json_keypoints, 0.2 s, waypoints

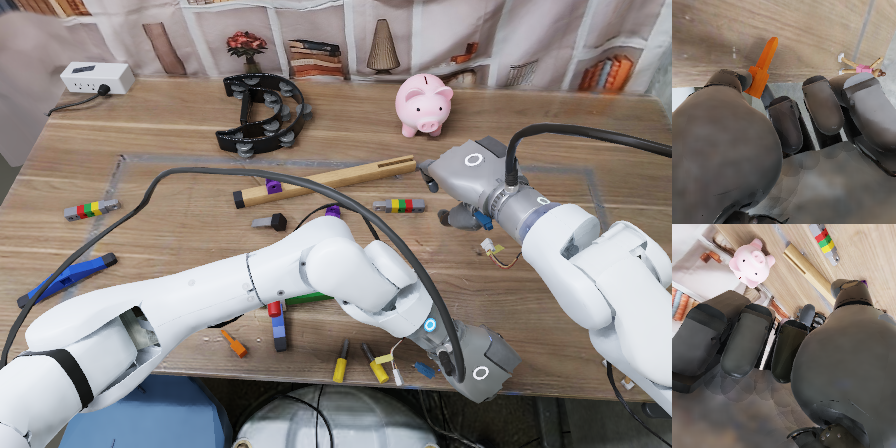R 501 -142 238, 35 -3 -94, -91 -26 -33, 27, tips -37 -146 233, -36 -182 233, -9 -140 134, 11 -142 126, 27 -153 114. L 309 -205 62, 41 -26 -88, -48 -88 3, 13, tips -36 157 224, -37 178 225, -13 148 138, 9 151 137, 24 157 119. Camera 111 -3 786, 53 2 -85, 3 -100 0
{"right": {"points": [459.2, -138.4, 350.7, 522.5, -136.1, 246.0, 479.7, -148.5, 230.5], "thumb": [-36.9, -146.4, 233.4], "index": [-35.9, -181.7, 233.3], "middle": [-8.6, -139.9, 134.0], "ring": [11.1, -142.1, 126.2], "little": [27.1, -152.7, 113.8]}, "left": {"points": [260.0, -174.7, 167.6, 301.2, -219.8, 63.0, 317.0, -190.9, 61.9], "thumb": [-35.6, 157.2, 224.0], "index": [-36.5, 178.1, 224.9], "middle": [-13.0, 148.4, 138.3], "ring": [9.0, 150.8, 137.3], "little": [24.0, 157.3, 119.4]}}

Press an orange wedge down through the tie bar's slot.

{"right": {"points": [459.2, -138.4, 350.7, 523.6, -135.7, 246.5, 478.5, -148.8, 230.1], "thumb": [-36.5, -147.1, 233.2], "little": [27.1, -152.8, 113.8]}, "left": {"points": [253.1, -150.8, 177.5, 295.1, -191.4, 72.3, 303.9, -173.5, 70.8]}}
